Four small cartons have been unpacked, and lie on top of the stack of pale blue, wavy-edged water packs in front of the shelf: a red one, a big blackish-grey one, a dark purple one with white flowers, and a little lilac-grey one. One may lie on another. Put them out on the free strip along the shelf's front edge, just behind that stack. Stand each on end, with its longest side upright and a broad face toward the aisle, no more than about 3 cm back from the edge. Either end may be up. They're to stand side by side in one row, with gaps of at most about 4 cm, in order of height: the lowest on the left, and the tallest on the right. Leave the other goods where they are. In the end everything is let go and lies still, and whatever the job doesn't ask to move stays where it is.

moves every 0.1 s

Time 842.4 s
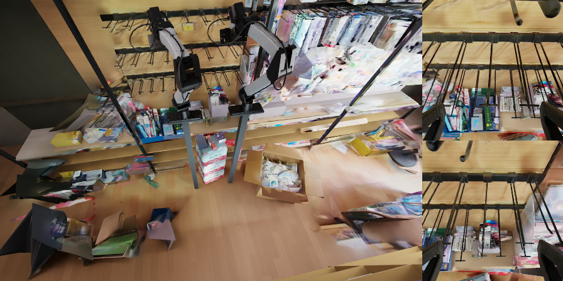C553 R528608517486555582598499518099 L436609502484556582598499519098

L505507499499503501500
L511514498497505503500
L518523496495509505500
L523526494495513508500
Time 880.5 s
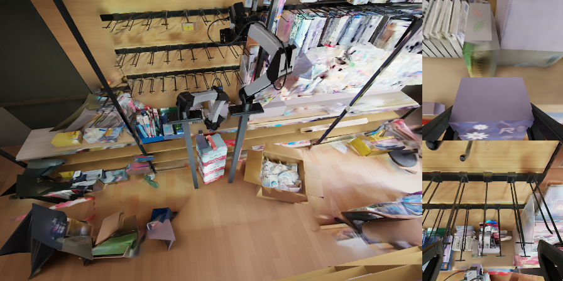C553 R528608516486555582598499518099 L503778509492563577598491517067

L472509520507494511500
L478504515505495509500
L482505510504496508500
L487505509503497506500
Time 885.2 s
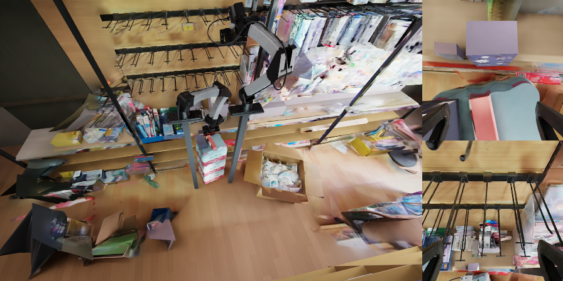C553 R528608516486555582598499518099 L500782490492588547597496524086

L542503497476497483490
L536501492476496484490
L521502479476495488490
L512504470476494490490
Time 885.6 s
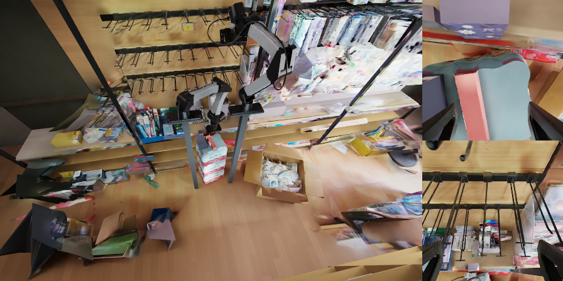C553 R528608516486555582598499518099 L505783485498597523596495529071

L510502478483494492490
L505503481487494494490
L501504483490495496490
L496506481491495498491
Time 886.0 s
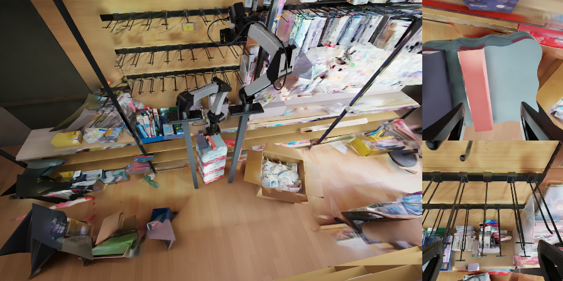C553 R528608516486555582598499518099 L505784479500599511594496533056

L493507481491495499495
L492510480491495500500
L491513480491495500500
L492515482492496500500
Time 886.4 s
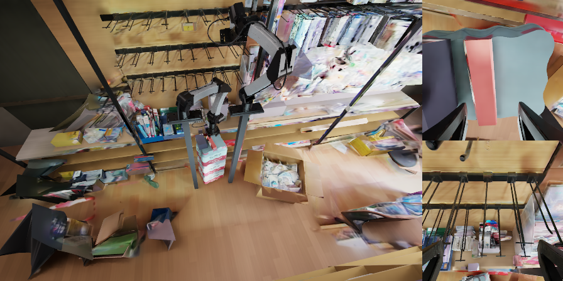C553 R528608516486555582598499518099 L504785476499600507593498536053

L495514485493496499500
L498511489495496498500
L499511491496497499500
L498513492496497499500
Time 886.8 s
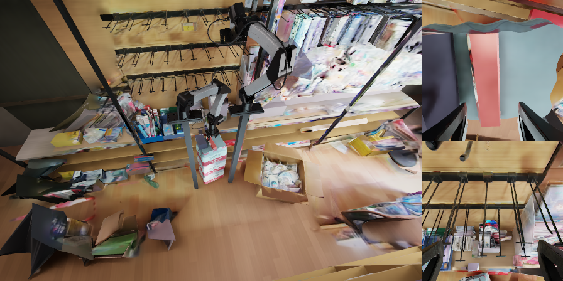C553 R528608516486555582598499518099 L503788474499600504593499538053

L499514493496498499500
L498511492496498499500
L497508492496498499500
L498506492496498499500
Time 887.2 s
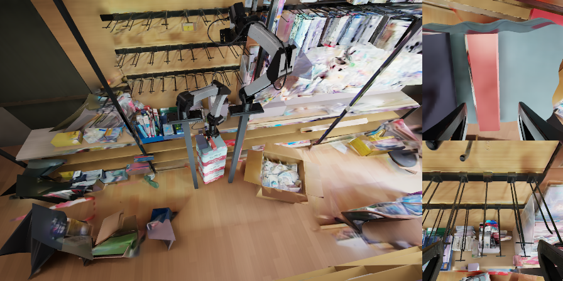C553 R528608516486555582598499518099 L503789474499600504593499538053

L498506492496498499500
L498506492496498499500
L498506493496498499500
L497504493497498500500
L498502496
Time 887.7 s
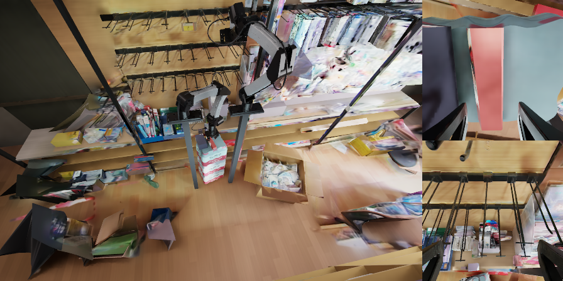C553 R528608516486555582598499518099 L503791473500600501592500539053

L500501498
hold
hold
hold
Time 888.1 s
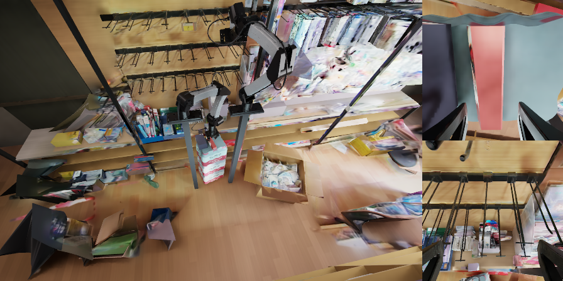C553 R528608516486555582598499518099 L503791472500600501592500540053

hold
L500506500
L500511501
L499515500
L499517500
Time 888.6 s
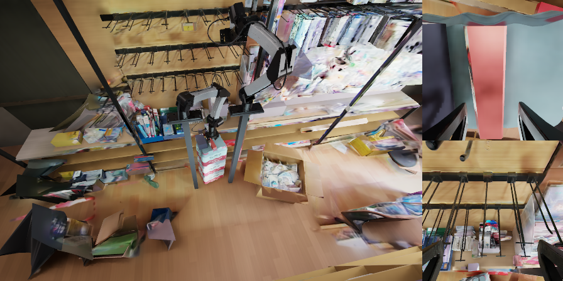C553 R528608516486555582598499518099 L503795472500600501592500540053

L499516500
L499515501
L500511502
L500509502
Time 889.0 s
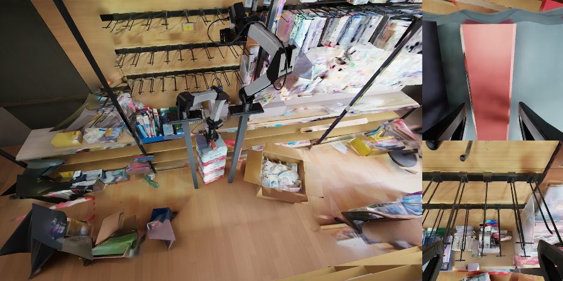C553 R528608516486555582598499518099 L502800472500600500592500540053

L501505502
L500504502
L500502501500500500495
L500501501500500500495
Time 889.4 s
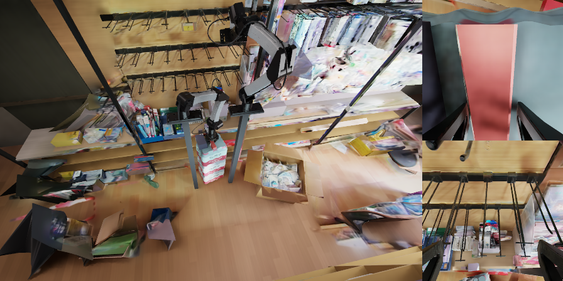C553 R528608516486555582598499518099 L503801472500600500592500540049

L500500501500500500494
L500500502500500499494
L500500501500500499494
L500500501500501500494
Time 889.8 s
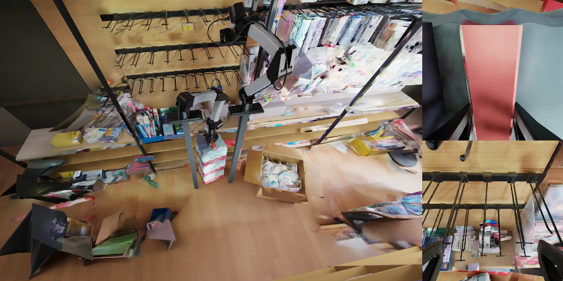C553 R528608516486555582598499518099 L502801472500600500591500541040

L500500500500501500494
L501500501500501500494
L501500501500501500494
L501499501500501500494
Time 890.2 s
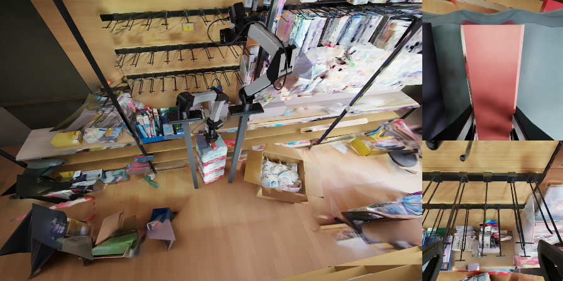C553 R528608516486555582598499518099 L502801472500600500591500540034

L501499500500501500494
L500500500500501500495
L500500500500500500495
L504493504501500499507
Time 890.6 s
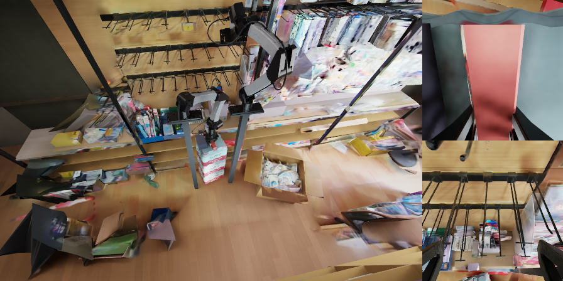C553 R528608516486555582598499518099 L503801472500600500592500540033

L508486507
L508470506
L510455509502500498500
L517449512503504496500
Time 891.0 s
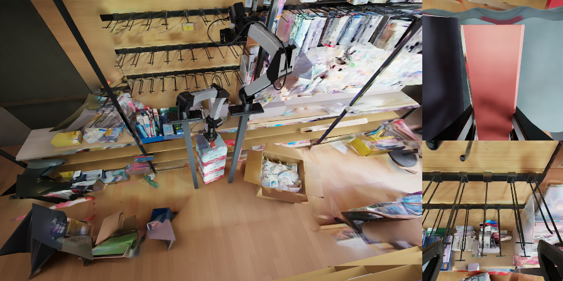C553 R528608516486555582598499518099 L501793470498600498592503540033

L524450514504508494500
L527458510504515494500
L527465506504521494500
L525471503503525495500
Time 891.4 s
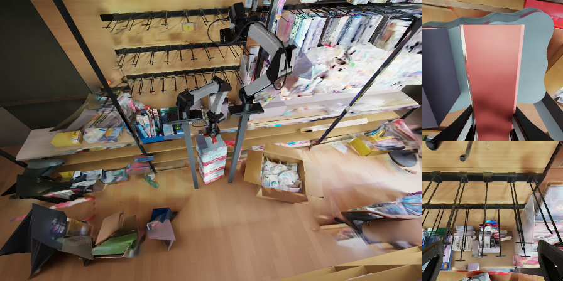C553 R528608516486555582598499518099 L506782472502600500596498527033

L521473502503527496500
L517475502503528496500
L513477501503528497500
L507479500503529498500
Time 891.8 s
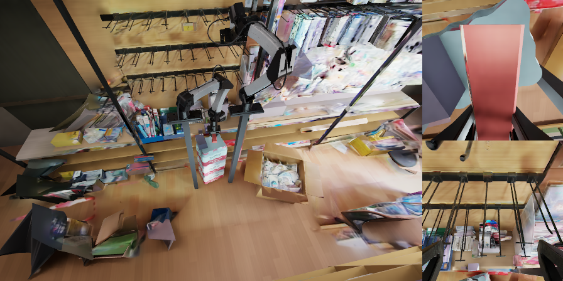C553 R528608516486555582598499518099 L507777471503600500600497502033

L503480499503529499500
L499482498503529499500
L496484497503529500500
L492487496503529501500
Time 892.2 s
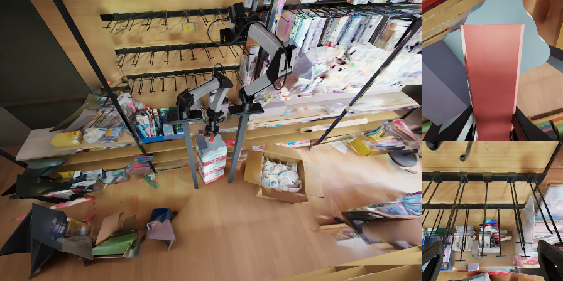C553 R528608516486555582598499518099 L503774467501600498597498475033

L490489495503529502500
L488491495503529502500
L485494494503529503500
L484496494502529503500
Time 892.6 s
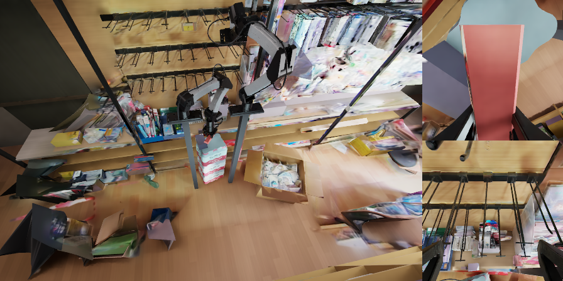C553 R528608516486555582598499518099 L498772464499600498586499449033

L482498492501529503500
L481499493501529503500
L480499494501530504500
L479500499501529503500
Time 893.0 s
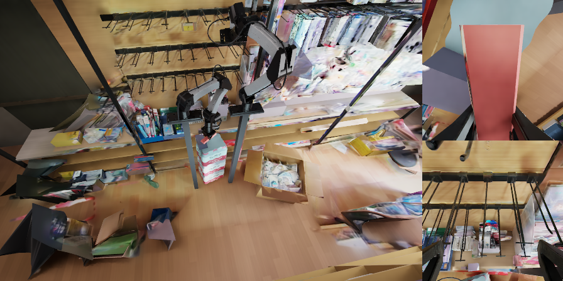C553 R528608516486555582598499518099 L495772463498600499568500427033

L480501503501529502500
L479505509501529501500
L478507513501529501500
L476509514500526501500
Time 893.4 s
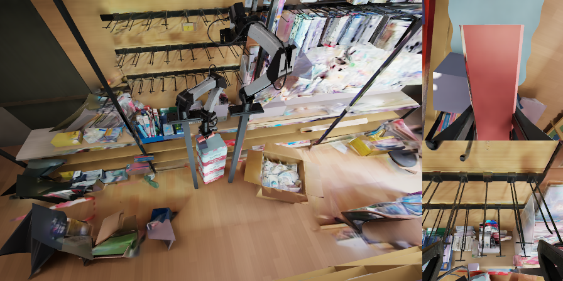C553 R528608516486555582598499518099 L488774466498600498549499413033

L479510513500523500500
L485509512500519499500
L490510507500514499500
L494510504501510500500
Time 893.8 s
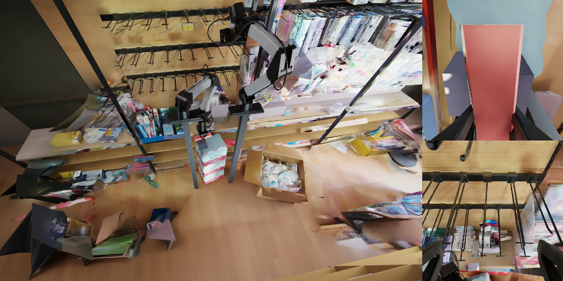C553 R528608516486555582598499518099 L483778469498600498535499406033

L496510502500507500500
L496509502500504500500
L496507502
L497507501
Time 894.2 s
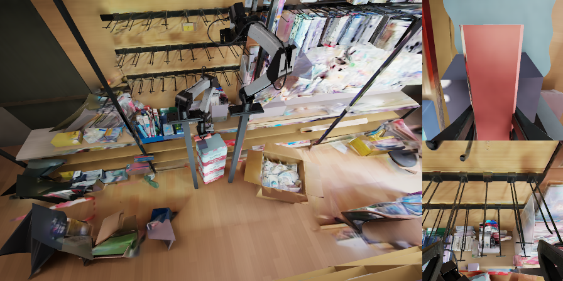C553 R528608516486555582598499518099 L482780470498600498531499405033

L498508499
L499508499
L499505499
L499502499
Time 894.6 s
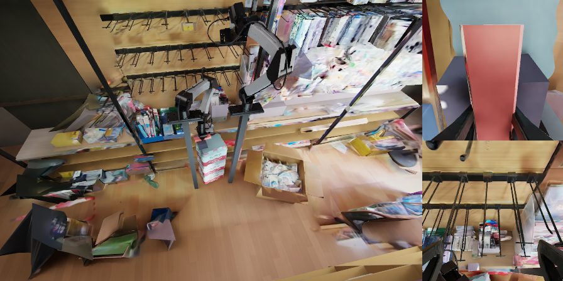C553 R528608516486555582598499518099 L482783470498600498530499405033

hold
hold
L499500499500500500540
L499500499500500500540
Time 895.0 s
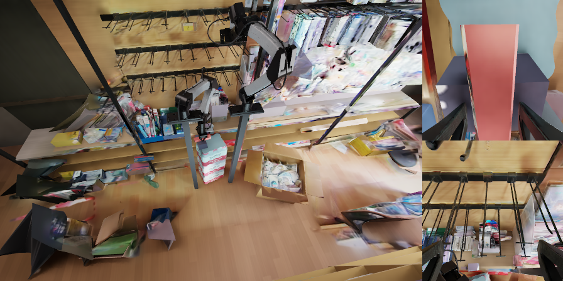C553 R528608516486555582598499518099 L482783470498600498530499405053

L499500499500500500521
hold
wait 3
L505497508501500500500
L510494514502500500500
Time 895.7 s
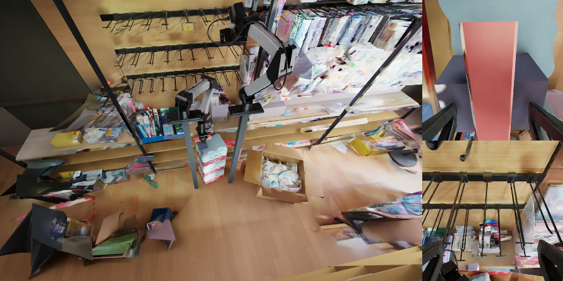C553 R528608516486555582598499518099 L482783470498600498530499405074

L517491517501500506500
L525488522500500512500
L532488528501499515500
L534490532504498516500
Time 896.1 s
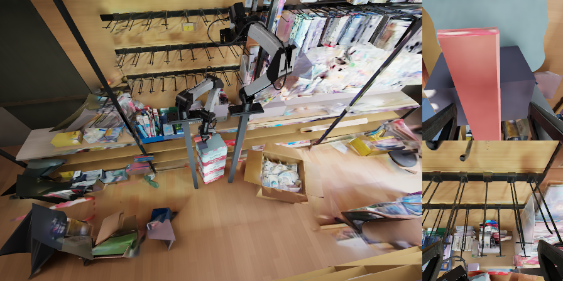C553 R528608516486555582598499518099 L484782468481597487527492404074

L525496523503497517500
L516500513502497517500
L516502513502497517500
L514505509500497519500
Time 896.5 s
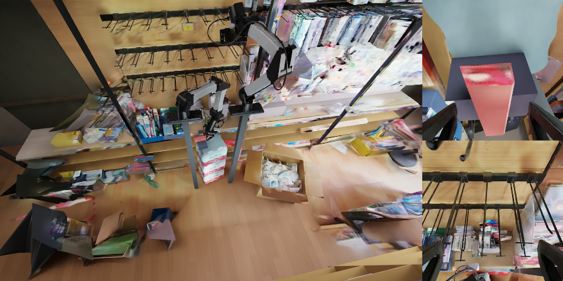C553 R528608516486555582598499518099 L490781472461590482529493405074

L513507507500498518500
L515508509502498514500
L511506508504499509500
L509505507504499507500
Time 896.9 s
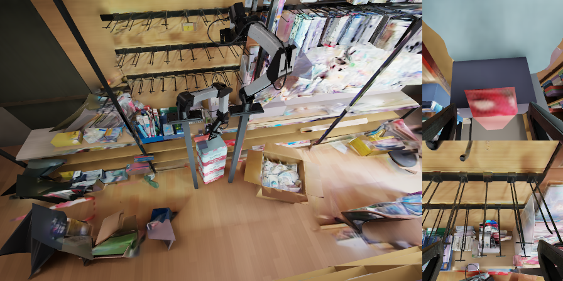C553 R528608516486555582598499518099 L493783474449584479531494405074

L506504504502500508500
L506506503502500506495
L506507503503501504495
L504507502503501503490
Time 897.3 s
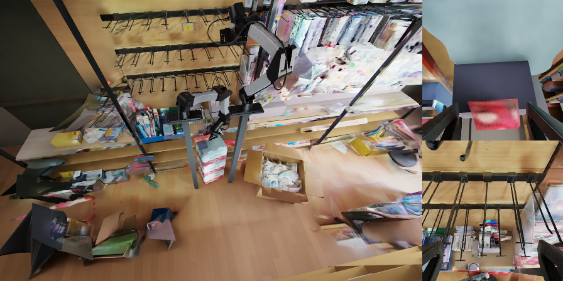C553 R528608516486555582598499518099 L494785475445580478531495405070

L503508501503501502493
L502505500503500502500
L501502500503500502500
L502500501503501502500
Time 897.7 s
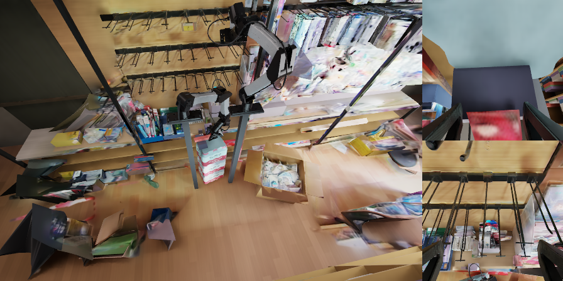C553 R528608516486555582598499518099 L494787475444580478532496405063

L502499501
L502499501
L502499501
hold
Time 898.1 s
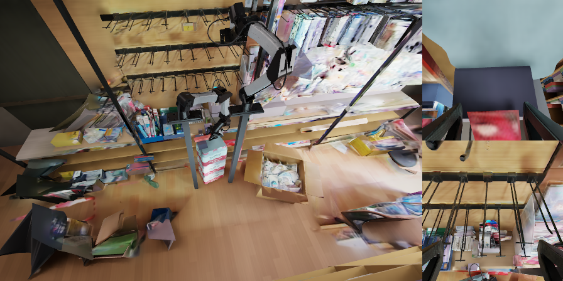C553 R528608516486555582598499518099 L495787475443580479531497405063

hold
hold
hold
hold
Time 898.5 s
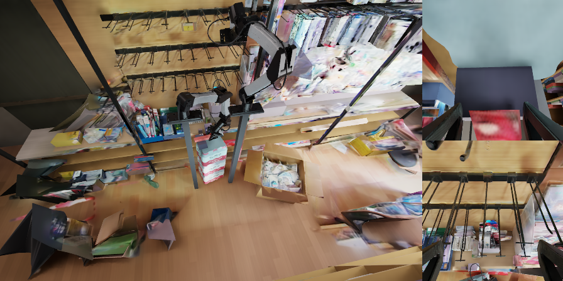C553 R528608516486555582598499518099 L495786475443580481531499405063

hold
L500503498
L500505498499500501500
L500504498499500501495
L500502498499500500495
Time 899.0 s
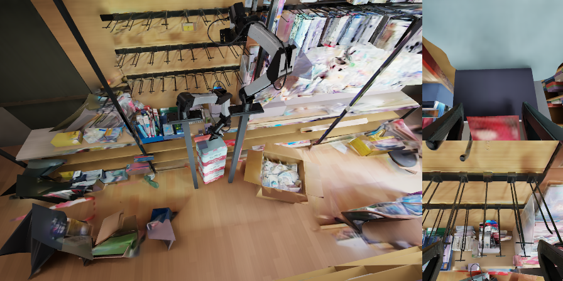C553 R528608516486555582598499518099 L495787475442579480531499405059

hold
hold
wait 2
L501500500500500499495
L501500500500500500495
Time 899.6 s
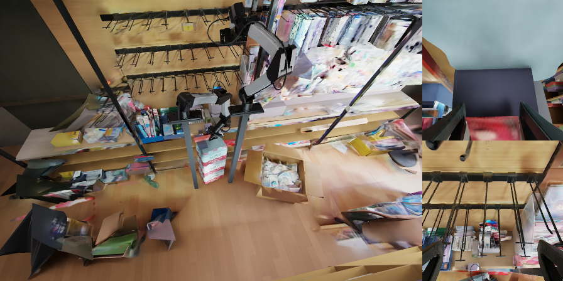C553 R528608516486555582598499518099 L495787475442579480531499405056

L501500500500500500492
L501500500500500500492
L501500500500499499492
L501500500500499499492
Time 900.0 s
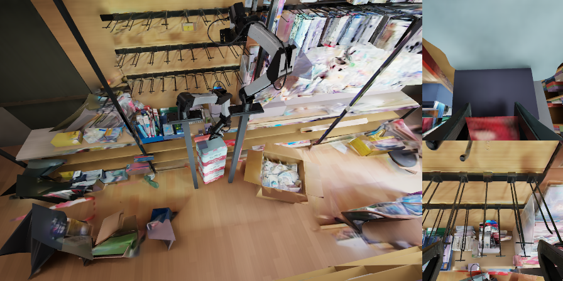C553 R528608516486555582598499518099 L495787474442579480530499405043

L500500500500499500492
L500500500500500500492
L500500500500500500492
L500500500500499500492
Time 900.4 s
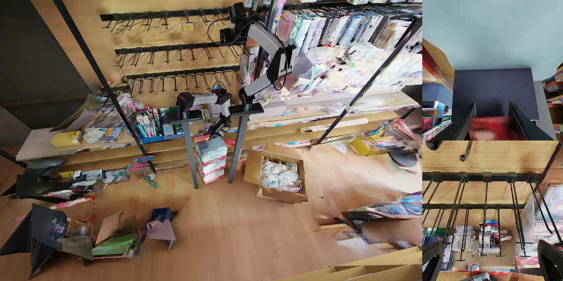C553 R528608516486555582598499518099 L495787474442579480530499405034

L500500500500499500492
L500500500500500500495
L500500500500500500495
L504493504500500499506
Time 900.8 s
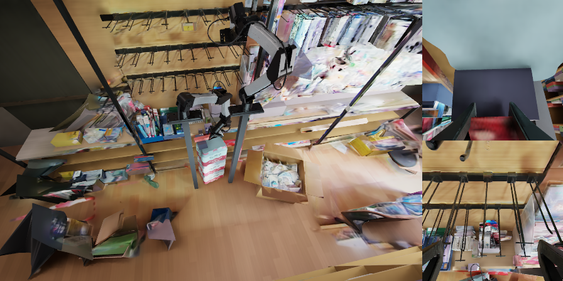C553 R528608516486555582598499518099 L495787474442579480530499405034

L508486507501500498500
L512471512503500498500
L520458520505501496500
L532459533510501493500
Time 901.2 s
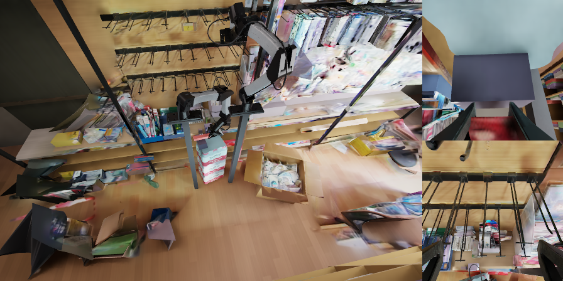C553 R528608516486555582598499518099 L494782474441578480531498405034

L538467540513501492500
L536474541515501493500
L522481529511501497500
L523482529513499497500
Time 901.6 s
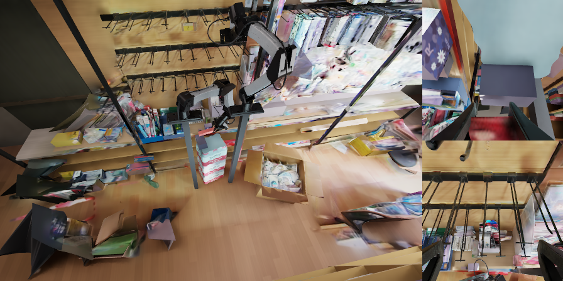C553 R528608516486555582598499518099 L504775484448584489531507405034

L528481532516498496500
L535478538518497494500
L543475543523495493500
L547474546526493492500
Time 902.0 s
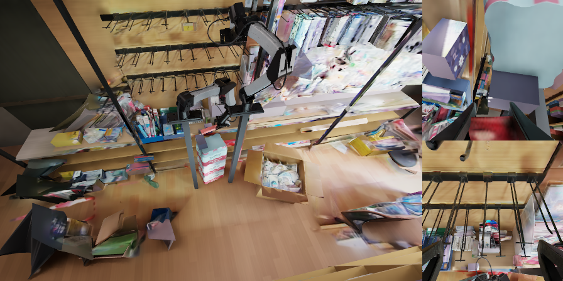C553 R528608516486555582598499518099 L510772491451587499536519409034

L546476543528490491500
L543476540528488491500
L538477536527486491500
L536478534527486490500
